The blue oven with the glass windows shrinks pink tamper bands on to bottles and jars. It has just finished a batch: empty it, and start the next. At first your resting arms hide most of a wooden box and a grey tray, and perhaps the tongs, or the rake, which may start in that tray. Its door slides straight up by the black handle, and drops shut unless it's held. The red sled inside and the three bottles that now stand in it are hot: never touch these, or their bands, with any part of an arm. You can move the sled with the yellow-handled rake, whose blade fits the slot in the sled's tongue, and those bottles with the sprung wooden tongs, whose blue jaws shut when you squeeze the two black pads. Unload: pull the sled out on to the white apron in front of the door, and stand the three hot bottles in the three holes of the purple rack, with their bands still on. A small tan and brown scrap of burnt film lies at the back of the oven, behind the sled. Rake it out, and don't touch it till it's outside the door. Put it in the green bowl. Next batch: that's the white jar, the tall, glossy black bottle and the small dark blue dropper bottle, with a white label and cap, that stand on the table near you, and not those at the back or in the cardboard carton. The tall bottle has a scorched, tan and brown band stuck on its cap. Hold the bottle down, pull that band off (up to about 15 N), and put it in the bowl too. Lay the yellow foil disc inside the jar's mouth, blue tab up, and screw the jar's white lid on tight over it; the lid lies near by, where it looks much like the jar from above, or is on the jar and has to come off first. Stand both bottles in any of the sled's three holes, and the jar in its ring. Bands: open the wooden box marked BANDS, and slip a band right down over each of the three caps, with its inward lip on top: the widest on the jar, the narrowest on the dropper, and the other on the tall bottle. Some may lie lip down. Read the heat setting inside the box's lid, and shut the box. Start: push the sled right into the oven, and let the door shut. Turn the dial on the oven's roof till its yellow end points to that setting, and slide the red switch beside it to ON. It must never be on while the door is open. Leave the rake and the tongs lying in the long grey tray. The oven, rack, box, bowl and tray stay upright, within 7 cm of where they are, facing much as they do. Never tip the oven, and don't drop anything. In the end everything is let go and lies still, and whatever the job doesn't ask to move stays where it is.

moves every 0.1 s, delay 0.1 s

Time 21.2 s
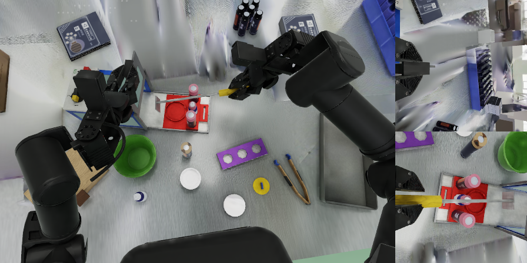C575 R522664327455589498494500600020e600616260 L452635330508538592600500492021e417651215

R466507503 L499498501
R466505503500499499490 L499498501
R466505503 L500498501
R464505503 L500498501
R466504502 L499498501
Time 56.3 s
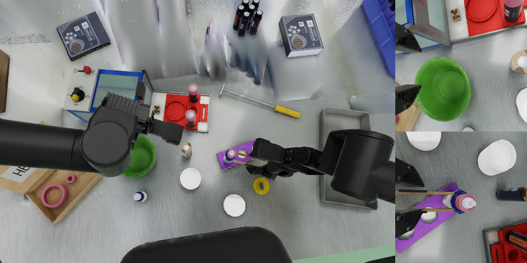C575 R541689276461591510525500597035e628593228 L448668292477597505478500402052e397583261

R500506499
R501503499
hold
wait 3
R502504500501501500490
R502507500
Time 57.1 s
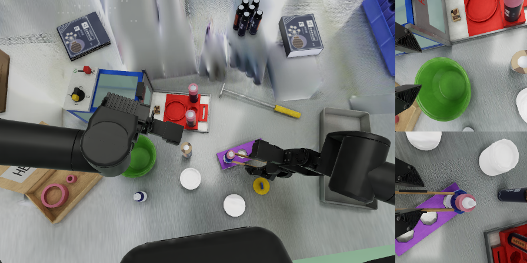C575 R541690276460591511525500597035e628594228 L448668292477597505478500402052e397583261

R502508498
R501508499
R499508500
R499508499
R499505499
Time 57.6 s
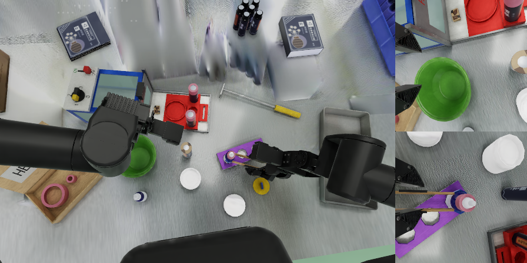C575 R542694276461591511526499597035e628595228 L448668292477597505478500402052e397583261

R499505499
R500506500
R500505500
R499502499
hold
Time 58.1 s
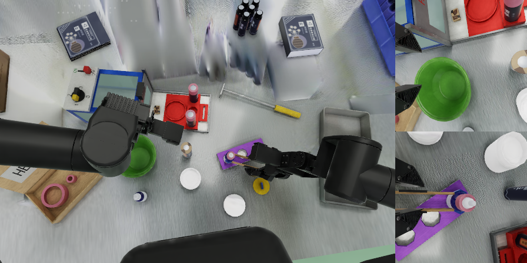C575 R542696276461591511526499597035e628597228 L448668292477597505478500402052e397583261

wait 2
R499503500
R499506500
R500505500500500499514
R500502500500500499509
R500500500500500500506
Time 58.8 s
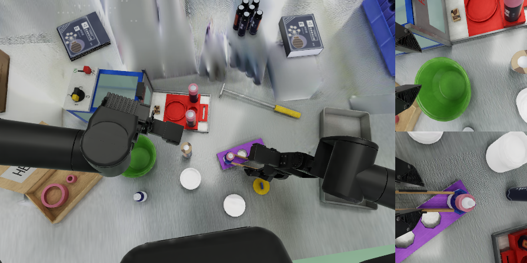C575 R542698276461592511526499597040e627598228 L448668292477597505478500402052e397583261

hold
hold
hold
hold
R511493497
R521486494
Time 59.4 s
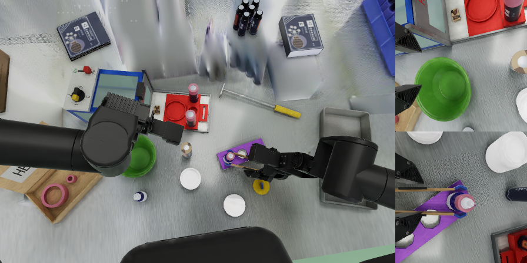C575 R543697275460591511526499597045e628595227 L448668292477597505478500402052e397583261

R524477494
R519471495500499499500
R510458499
R503449502501498500500
R497452509502497500500
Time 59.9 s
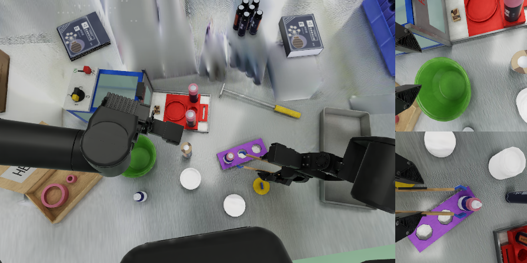C575 R550680272460591509524501597045e631582222 L448668292477597505478500402052e397583261

R495460514502497499500
R486475522502497499500
R478486530502497500500
R478492525501497501500
R479496526501497501500
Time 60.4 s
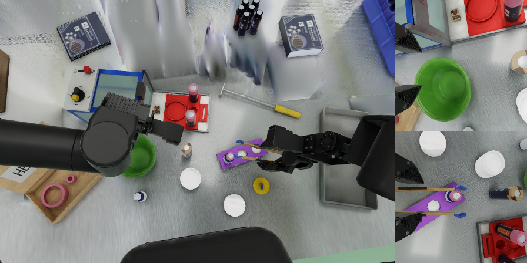C575 R544669281461592508519500598045e629586228 L448668292477597505478500402052e397583261

R478501528
R478502525501498501500
R478507524501497501500e483531525
R479513525500497500500e480530526
R480513519
